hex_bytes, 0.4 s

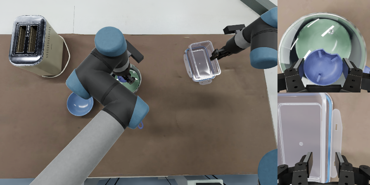R 428 681 314, -14 99 -3, 97 14 21, 35. L -58 604 186, 3 100 -1, 70 -2 -72, 57. Camera 757, 2 98 18, 100 -2 0

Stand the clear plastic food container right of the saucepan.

7FB802800800800800FFF8037FD7F7800800800016
